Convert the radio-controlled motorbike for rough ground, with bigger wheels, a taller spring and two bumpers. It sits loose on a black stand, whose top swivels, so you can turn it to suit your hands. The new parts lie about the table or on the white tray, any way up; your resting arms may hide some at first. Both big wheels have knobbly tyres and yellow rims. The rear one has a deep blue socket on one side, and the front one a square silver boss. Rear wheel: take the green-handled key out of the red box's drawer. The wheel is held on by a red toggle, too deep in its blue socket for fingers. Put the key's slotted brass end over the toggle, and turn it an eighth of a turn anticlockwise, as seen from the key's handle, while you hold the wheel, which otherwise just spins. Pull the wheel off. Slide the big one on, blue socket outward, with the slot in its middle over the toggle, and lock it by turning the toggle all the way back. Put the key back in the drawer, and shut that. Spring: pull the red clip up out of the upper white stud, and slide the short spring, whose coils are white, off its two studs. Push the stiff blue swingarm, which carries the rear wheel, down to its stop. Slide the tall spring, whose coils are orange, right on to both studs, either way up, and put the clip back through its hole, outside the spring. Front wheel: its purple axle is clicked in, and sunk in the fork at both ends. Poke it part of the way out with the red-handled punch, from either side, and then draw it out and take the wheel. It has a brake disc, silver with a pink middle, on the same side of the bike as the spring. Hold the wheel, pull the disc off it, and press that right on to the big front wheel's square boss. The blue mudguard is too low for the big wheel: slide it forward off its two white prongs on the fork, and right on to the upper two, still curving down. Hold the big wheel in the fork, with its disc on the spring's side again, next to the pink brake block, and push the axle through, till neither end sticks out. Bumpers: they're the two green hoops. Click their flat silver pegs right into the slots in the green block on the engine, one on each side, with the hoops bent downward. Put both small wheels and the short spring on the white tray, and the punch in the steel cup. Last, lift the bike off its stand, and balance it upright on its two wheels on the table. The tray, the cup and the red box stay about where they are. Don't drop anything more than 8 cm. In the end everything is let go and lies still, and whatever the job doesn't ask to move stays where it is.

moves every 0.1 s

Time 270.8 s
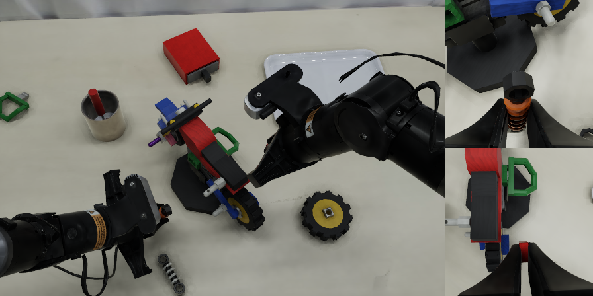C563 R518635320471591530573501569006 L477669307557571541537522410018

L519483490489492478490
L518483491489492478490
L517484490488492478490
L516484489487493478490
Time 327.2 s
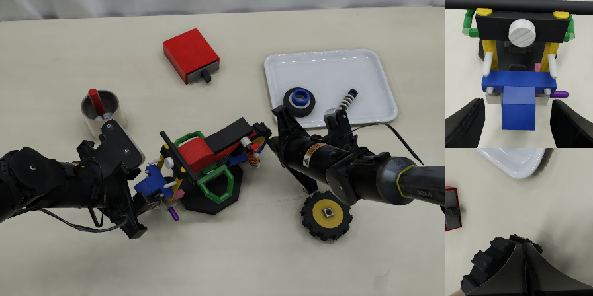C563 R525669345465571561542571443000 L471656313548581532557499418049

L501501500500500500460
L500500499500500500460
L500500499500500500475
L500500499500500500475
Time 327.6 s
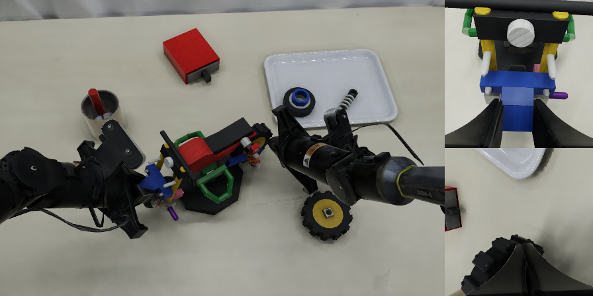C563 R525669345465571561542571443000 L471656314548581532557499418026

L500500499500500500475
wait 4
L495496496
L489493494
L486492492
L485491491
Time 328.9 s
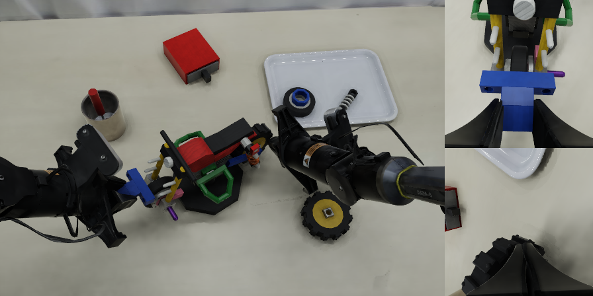C563 R525669345465571561542571443000 L464652309548581533558500418026

L495479495499501502490
L496475498
L500481502
L503489504
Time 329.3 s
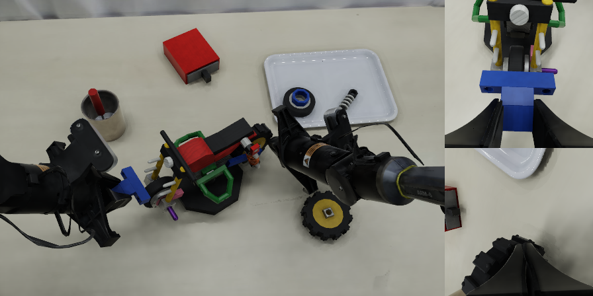C563 R525669345465571561542571443000 L464648308547583531557499418026

L506494505
L507496506
L507498508
L505498508
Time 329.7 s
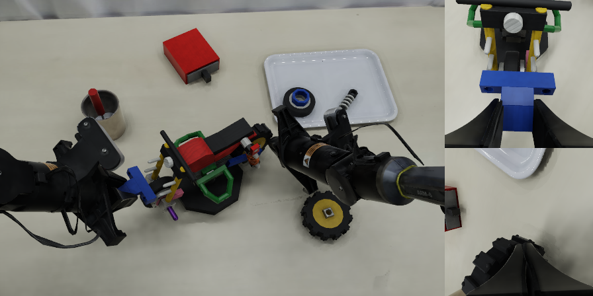C563 R525669345465571561542571443000 L466647308547583530556498418026

L503497507
L501497506
L500497506
L500497506
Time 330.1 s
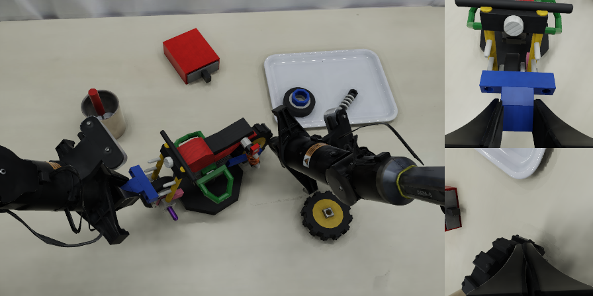C563 R525669345465571561542571443000 L467648309547583531557498418026

L500496505
L500496505
L500496505
L500496505
L500496505
L500496505
L500497504
L499498503
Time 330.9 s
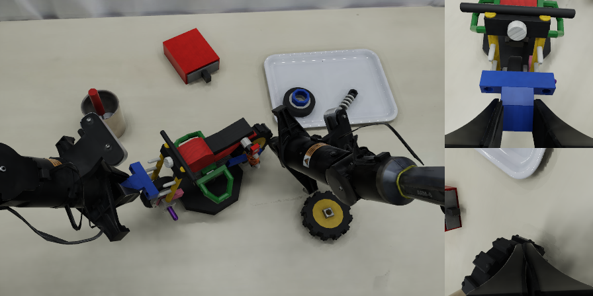C563 R525669345465571561542571443000 L467647310547582531557499418026

L499499501
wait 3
L502501502
L504503504500501501490
L505503505
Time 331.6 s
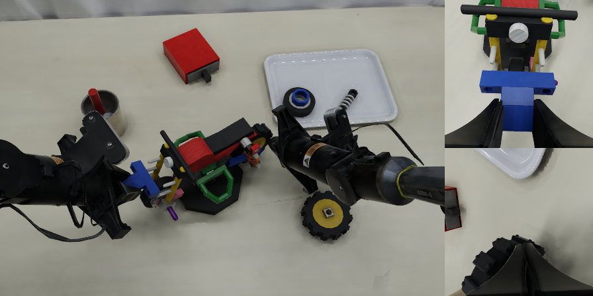C563 R525669345465571561542571443000 L467647311547583531556499417026

L504502504
L502501502
hold
hold
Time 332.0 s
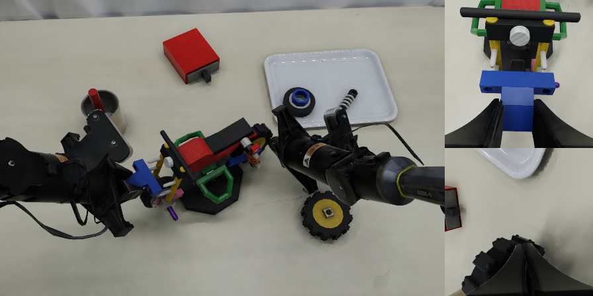C563 R525669345465571561542571443000 L468648311546583531556500417026

hold
L505502503
L509503505
L507503504
L507502505
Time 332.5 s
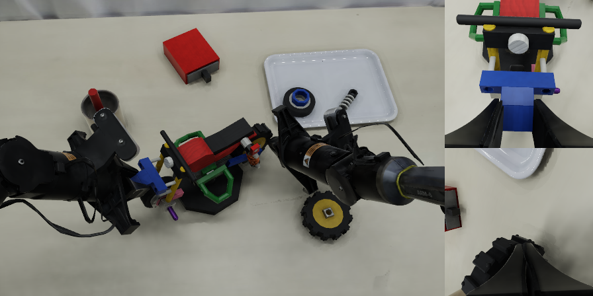C563 R525669345465571561542571443000 L470648313546583531556500417026

L507503505
L508504504
L508504504
L507504504
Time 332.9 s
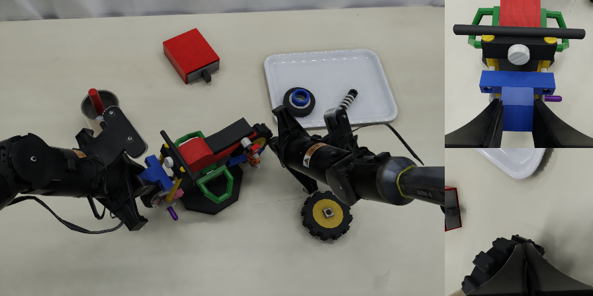C563 R525669345465571561542571443000 L472649314546583531556500417026

L507504504
L506503503
L504502502
L502502501
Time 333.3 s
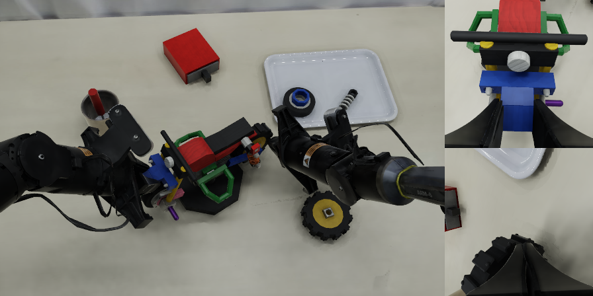C563 R525669345465571561542571443000 L473650315546583531555501417026

L502502501
L501502501
L501502501
L501502501
L502502500
L501502500
L501502501
L501502501
L501501500
L501502501
L501502501
R502486494504500501514 L501501501499500499519
R505472488507500502508 L501501500499500499519
R506462485509499503500 L501501500499500500515
R503471490507499503500 L500499500
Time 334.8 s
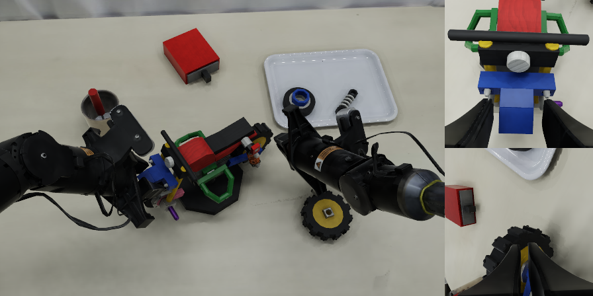C563 R527661342463566566540575448006 L474651315546583530556499417043

R502472487508497503500 L500499500
R502470481509496503500
R502465477512495503500
R500472484510496503500
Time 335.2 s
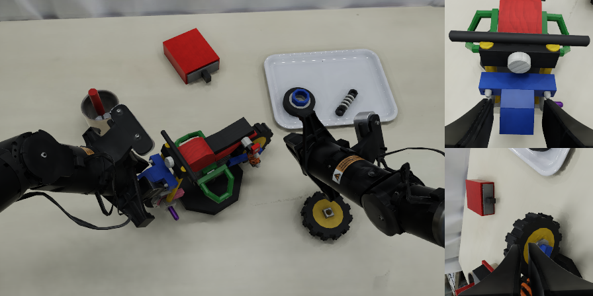C563 R530652336459558570539581456006 L474651315546583531556499417043

R498471479513493501509 L493488495501500500500
R497467471516490501509 L486477491
R493467466519486499510 L475477484504500499496
R490471466520484498506 L467483479506500499500
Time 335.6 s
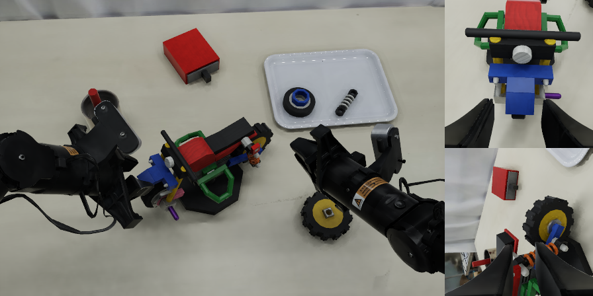C563 R530642326451546574542587473019 L469645313546582534557502418041

R486478468520482496508 L475507481501501500500
R484482469519482495506 L486527486495501502500
R481486470518481494508 L501533494494501501500
R480489471518481494506 L508533501496500500500
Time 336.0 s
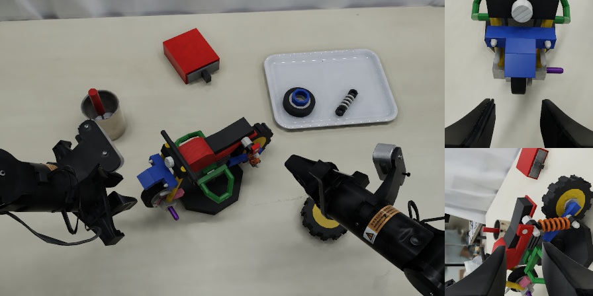C563 R526638316439536571549587498029 L465652310545584531556501417040

R477492472517480494506 L507521503
R475494472516480494500 L504511501
R470498473514479493500 L501504499
R468501475513478493500 L500503497
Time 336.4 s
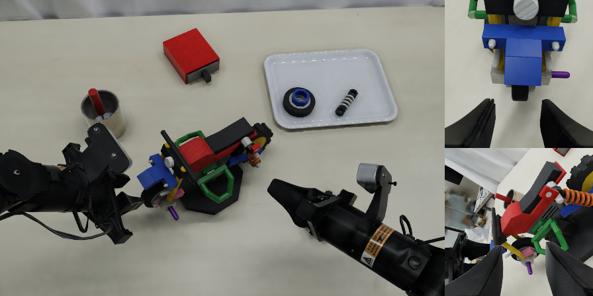C563 R519637307427530561553582523034 L466655311546583532556501417040

R464510480509479492500 L500503497
R460517483505479492500 L500503496
R466515489503484493500 L500503497
R466515496501487495500 L500503496
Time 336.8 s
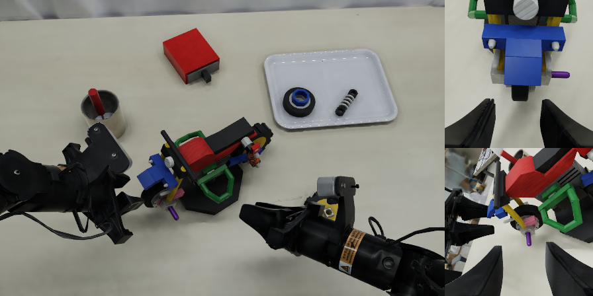C563 R509644301419536547555575536034 L466655311546583532556501417040

R465519500499489495500 L500502496
R463525501497489494500 L500502497
R472516501498492496500 L500502497
R474516502499494497500 L500502496
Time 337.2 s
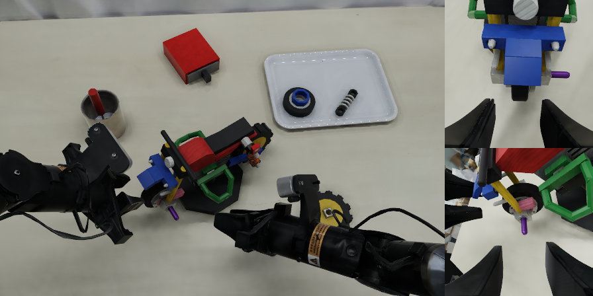C563 R501652301419544538557572539034 L466655311546583532556501417040

R476517503498495497500 L500502497
R476519504498496497500 L500503497
R479515505498497499500 L500502496
R484508503 L500502497
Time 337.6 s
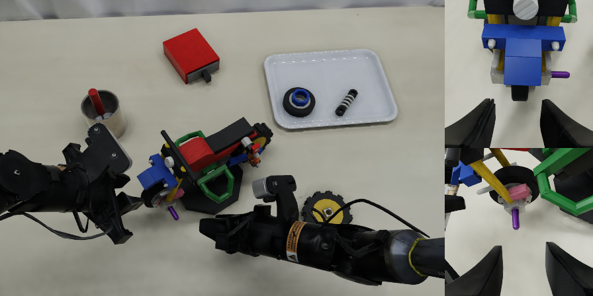C563 R496660301420550533560570538034 L466655311546583532556501417040

R485504504 L500502497
R484502505 L500502497
R484501506 L500502497
R485500505 L500502497
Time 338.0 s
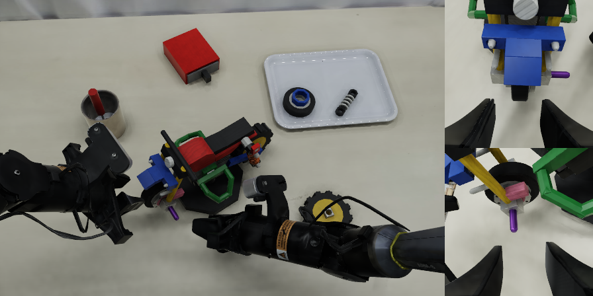C563 R493662302420551532560571538034 L466655311546583532556500417040

R486500505502499502500 L500502497
R486501505 L500502497
R486501505 L500501498
R487500504 L500501498
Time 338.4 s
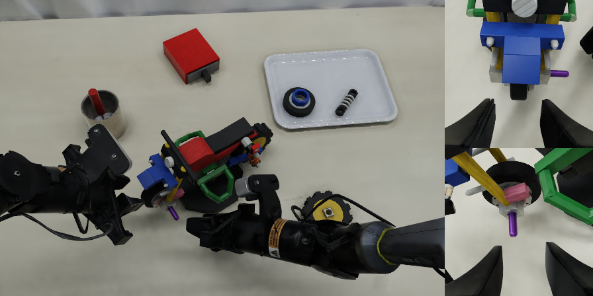C563 R490664303420551532560570539034 L466655311546583531556500417040

R489498503 L500501498
R491496502 L500501498
R493496502 L500501498
R493496502
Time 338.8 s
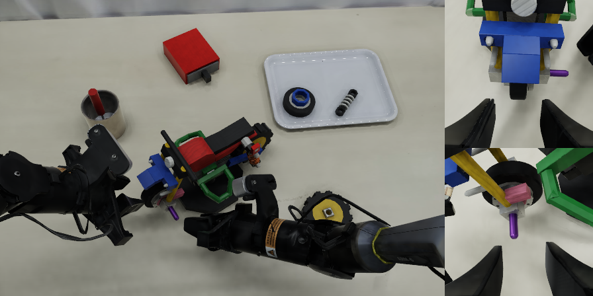C563 R490664303420551532560570539034 L466655311546583531556500417040

R493496502
R493496502
R493496502
R493496502
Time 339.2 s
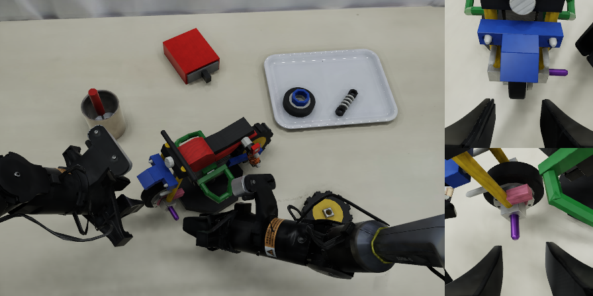C563 R489664303419550532559570539034 L466656310546583531556500417040

R495497501
R497498500
hold
hold
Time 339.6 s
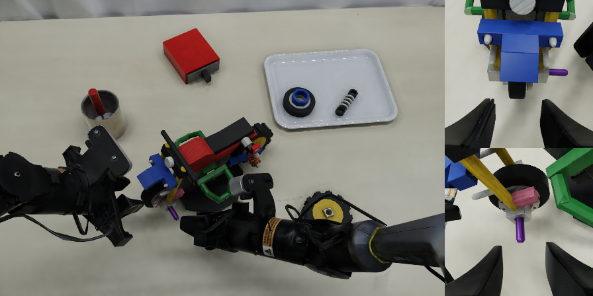C563 R488663303419549532558571540034 L466656310546583531556500417040

hold
L504506502
L507512504
L507513505
L505513505499500500500
